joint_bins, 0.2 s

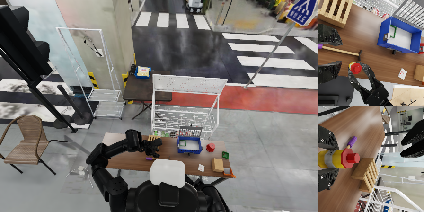R joints 28 -39 26 -124 -12 6 5, 308 -34 95, 66 67 -33, 72 -70 2, 36. L joints -58 45 -46 -134 77 88 -4, 342 41 231, 13 -48 -87, -97 -22 -2, 33. Camera -51 58 1303, 64 0 -77, 4 -100 3

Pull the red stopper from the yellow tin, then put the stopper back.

119 141 137 158 134 104 137 0 106 156 80 110 75 103 89 95
